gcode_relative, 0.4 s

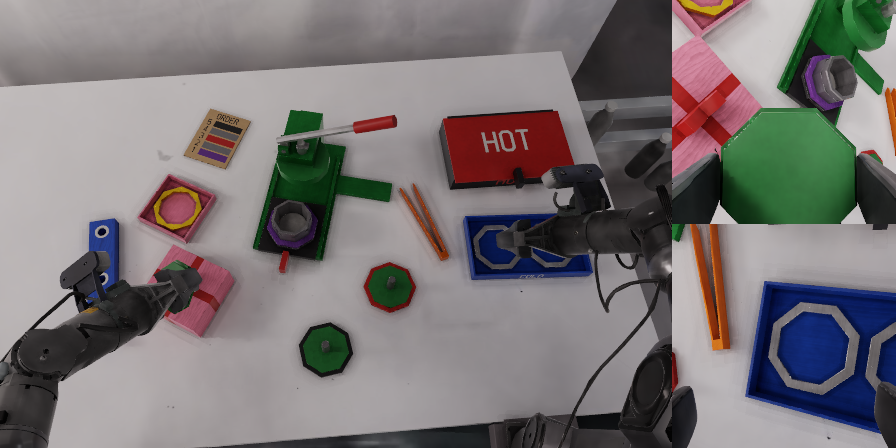R 300 -317 114, 36 35 -87, 15 -94 -32, 92. L 240 208 169, 59 -41 -70, 15 -80 59, 69. Camera -3 0 860, 42 -3 -91, -7 -100 0

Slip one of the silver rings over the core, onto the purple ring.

T1 G91 G1 X7.3 Y-20.7 Z-19.8 A-6.5 B0.6 C8.9 S92.4
T2 G91 G1 X-3.5 Y43.9 Z-22.7 A11.0 B0.8 C0.3 S56.0
